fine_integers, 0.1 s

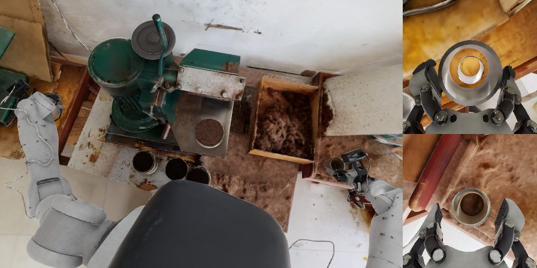R 473 -476 66, 47 40 -79, 65 -76 0, 94. L 277 771 64, 22 54 -81, 93 -37 0, 99. Camera 184 12 988, 22 9 -97, 36 -93 0
47346,-47620,6564,-26048,-9529,-9014,9427,27661,77112,6416,-22377,-15127,-7220,9884

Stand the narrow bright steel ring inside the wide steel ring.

47463,-47592,5623,-26077,-9537,-8975,9546,27682,77035,4953,-22445,-15153,-7157,7838
